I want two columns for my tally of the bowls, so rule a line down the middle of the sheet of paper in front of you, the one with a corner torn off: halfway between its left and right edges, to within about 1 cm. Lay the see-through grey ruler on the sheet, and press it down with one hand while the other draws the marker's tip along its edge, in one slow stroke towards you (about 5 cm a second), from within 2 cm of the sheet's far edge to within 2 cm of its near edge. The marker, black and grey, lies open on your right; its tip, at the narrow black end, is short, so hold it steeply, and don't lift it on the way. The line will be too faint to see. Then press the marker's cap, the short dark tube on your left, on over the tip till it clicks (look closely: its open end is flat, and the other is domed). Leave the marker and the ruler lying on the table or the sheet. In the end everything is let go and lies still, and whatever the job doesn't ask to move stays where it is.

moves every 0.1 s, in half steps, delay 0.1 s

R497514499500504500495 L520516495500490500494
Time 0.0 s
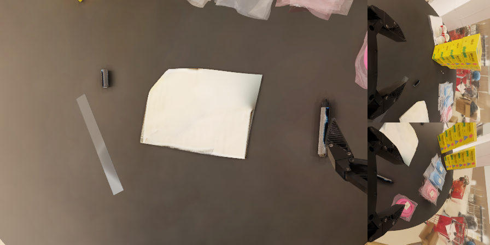C572 R535625272481558579597499524103e521615151 L341626278531558576592502461104e378621175

R494528499500508500495 L542532488497480499494
R487554494498516501484 L583558479495466496485e560492392
R484570493498522501486e447488455 L604572474495456496488e535468340
R473584491499522506477e464476442 L620594451489454497481e520448323
R475592487498524504483 L632604444488448496486e520436339
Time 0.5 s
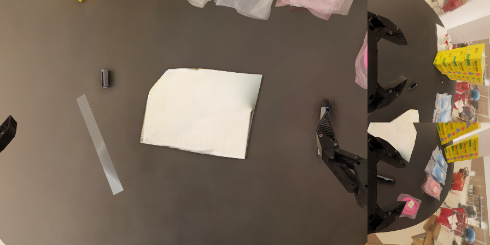C572 R533635273492556582599499510087e513614145 L352634278510557582599502486089e387619160

R476598484497524502476 L643614438485442495481e521434360
R472596485497524502483e496478463 L657622431484434493487e520438384
R474592485497522502480 L670628425485428491482e521450412
R477584489497516502486 L679636417484422489487e526466444
R484564493497510502491e511496495 L655638416481432488489e525480468
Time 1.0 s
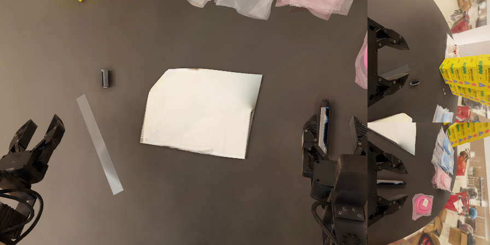C572 R529657271511557582599499487057e509609135 L371649275483557580598502519064e390612141

R491548496e527498498 L629634420481448488494e520492487
R497524499 L591596439486470492500e513496494
R498510497 L547542473492496495500
hold
hold
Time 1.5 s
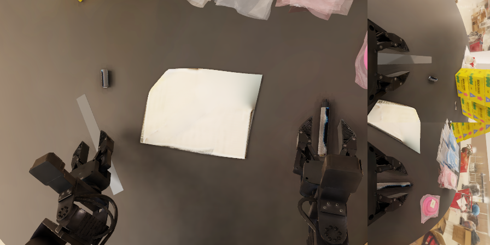C572 R528665270513558581599500484051e512609135 L390667264466564569590500544056e393610138

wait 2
R501514497501496502495 L493512500
R501528494503492501495 L484524501
R505534492e546492498 L487528498e458504507
R504530495e550494502 L494522499e451504512
R499516498497498499460 L499512503501504502460
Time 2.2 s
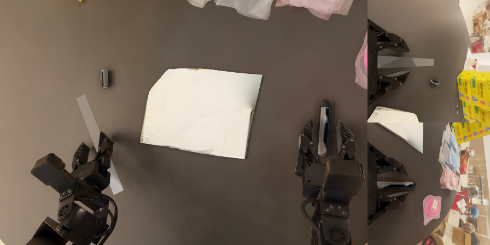C572 R528670270510557582599501487046e516608135 L388671264466565568589500545056e390610139

R497506499497498499460 L504504502500502500460
R500500500499500498464 L506506499498502501460
R502502499500500500483 L508510497497502499471
R500502500500500500483 L507510496497502499471
R500502500500500500483 L504510495497502499471
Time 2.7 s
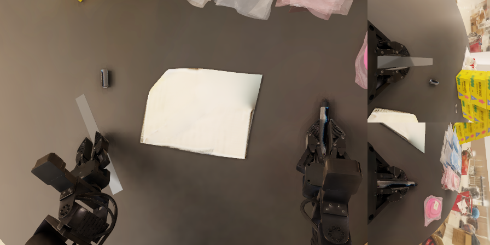C572 R528671270510557582599500488018e519608135 L387671265465563569589500545030e386611140

L504508495
L504508495
L504508495
L504508495
L504508495
L504508495
L504508495
L504508495
L504508495
L504508495
L504508495
L504508495
L504508495
R499476498498500501490 L504488495
R497450499498502504490 L504468495
R485432514490518522490 L515440505502502499490
R473430524481532542490e458544561 L526422515504506500490e458504516
R464434544483540553490e458558599 L563446527504518500490e449514536
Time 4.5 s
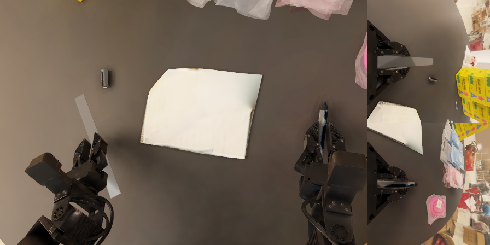C572 R525666268509567574597511478018e516610138 L390665264467566568590500543030e386611140

R473452547480542552490 L590472539504528502490
R469468545477544554490 L605490541503528501490
R467476542471548560490e507528599 L603492542504528500490e488528564
R460478541470550566490e509520591 L605492541504528500490e487526567
R456482539468548567490 L602492543504528502490
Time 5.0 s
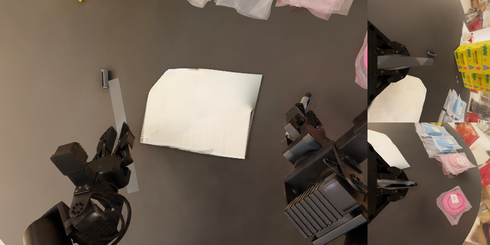C572 R515658275496583555566544439018e511619160 L414661271484566574598500521030e380616151

R456484539471544560490 L606492542504528500490
R455482537473544559490e505504553 L606490545503528498490
R454480533473542559490e509502549 L606490542503528498490
R458482531474540556490 L606486545504528500490e513516581
R456482532472542557490 L592500539504524500490e508510577
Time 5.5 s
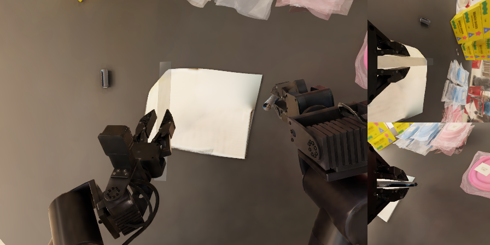C572 R504656282468586539511544411018e511621175 L438663278502566575600500497030e383620166

R458484531471542556490e532496537 L578508539504520500490
R461484529472540553490e508498535 L543522523503512501490
R461482529474538554490 L514524515
R468484524481530542490 L500522507
R477486519486522530490e495498515 L498516504e482498516
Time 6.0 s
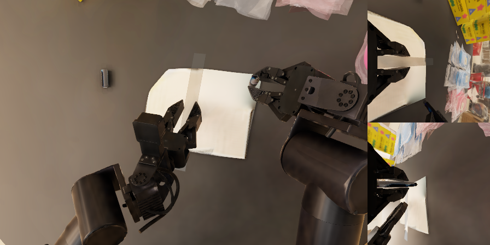C572 R493653289440572535460511409018e512621184 L454668283514565575598500482030e385622178

R490490511493512516490e513498506 L499502506e482498516
R502494503 L497498507
R503496501 L499496506
R502496499 L499496506
R502496499 L498496504
R502496499 L498496504
L498496504
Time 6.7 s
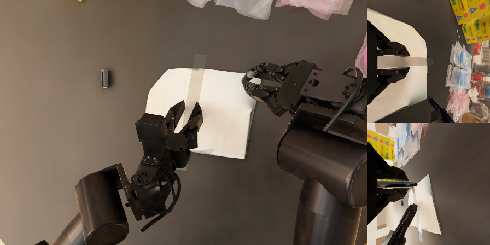C572 R490651292435566537450500413018e512621186 L454670283514565575598500482030e382622180

L499498503
hold
hold
hold
L501498502502500499516
L500498500502500499516
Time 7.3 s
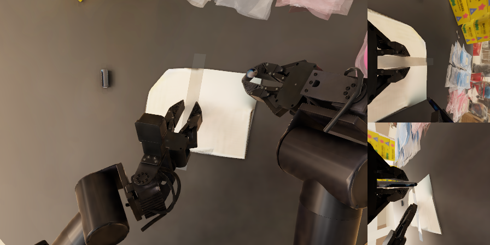C572 R491651292435566538450500413018e512621186 L454670284513564575598500483030e382622180

L501502497500500500514
L502502499500500500506
hold
hold
hold
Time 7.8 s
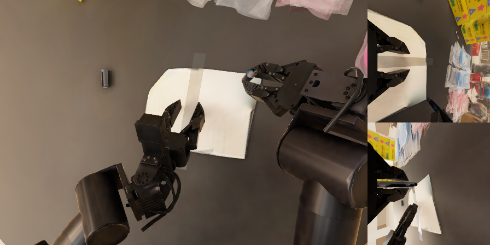C572 R491651292435566538450500413018e512621186 L454670284513564576598500483044e381621180

hold
L500484500500508500500
L502468499500516500500
Re533496496 L496474505503536498500
Re543496494 L495490508503556498500
R503504498 L479502508504562502505
L483498511507562500505
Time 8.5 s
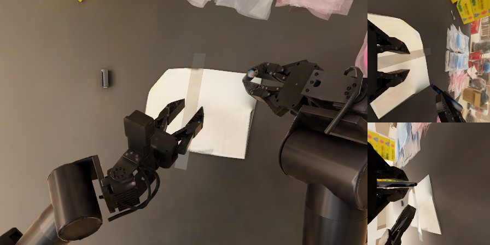C572 R491651292435566538450500413018e517620185 L457667282540563566587496451045e368617187

R487500506e538494500 L483500511507560500506
R480502510e545492505 L482504509507560503500
R472506512 L484502512506562501500
R458504519 L485502514506562501500
R445506525 L484502517506560501500e501476558
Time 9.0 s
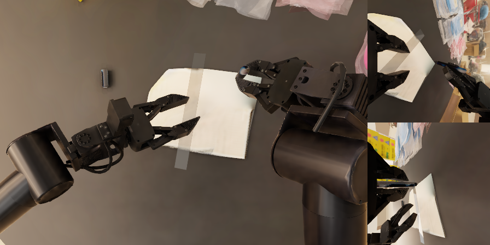C572 R486652294435566538450500413018e520620187 L457667280573560534544496410050e351605202

R437506527e512492530 L488500515504560500500e520486558
R441508522e522490529 L494498513505558497506
R456516516 L497500514505558497506
R461520510 L498508515504542500505
R465520508 L500512519504526500500
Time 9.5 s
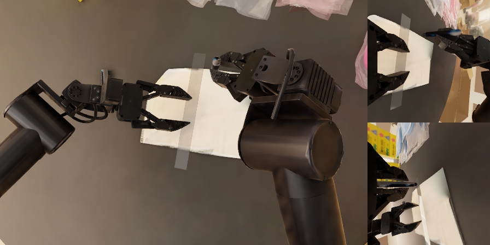C572 R472653300434565538450500413018e519619193 L455668280581557491490499400055e357602217

R474518504e525492513 L502514511502512499500
R480516503e535490511 L502516511
R499516498 L499510503
R501510497 L497508499
R505508497 L496508498
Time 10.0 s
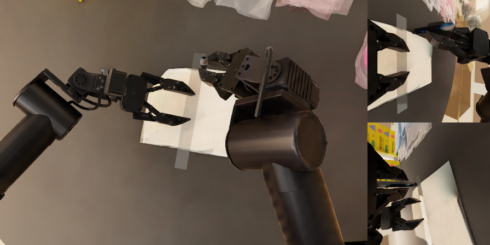C572 R466656301434565538450500413018e520618195 L456670282581556485482501402056e363602222

R505508497 L496508498
R505508497 L496508498
R505508497 L496508498
R505504497 L496508498
R503502498 L497508499
L497506499
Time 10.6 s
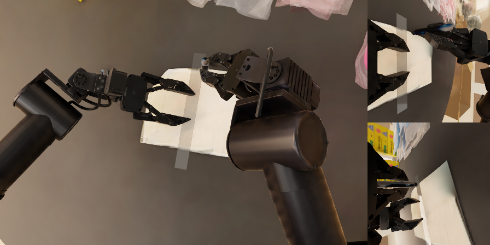C572 R467657301435566538450500413018e521618195 L456670282581557485482501402056e363602222

L496506498
L496506498
L496506498
L496506498
R494510501 L496506498
R489520505 L496506498
R489518502 L496506498
R494512501e518494506 L496506498
R497508502e522494505 L496506498
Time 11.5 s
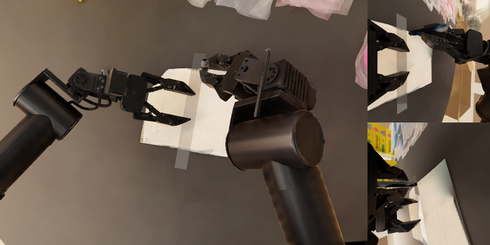C572 R466660301435566538450500413018e520618195 L456670282581557485482501402057e363602222

R506510501 L496506498
R499504498 L496506498
R498502497 L496506498
R497502488 L496506498
R495502480 L496506498
